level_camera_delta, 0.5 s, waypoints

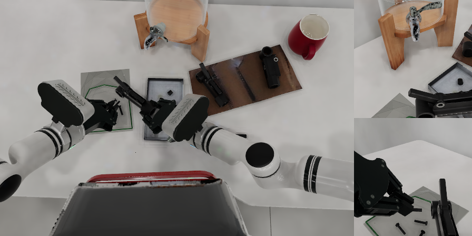R -66 727 244, -66 57 49, 63 5 78, 30. L -154 702 242, 38 72 58, 77 10 -63, 7. Camera 796, 0 96 29, 100 0 0

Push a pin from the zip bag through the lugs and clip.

R500500500500500500470 L509499510500499499493
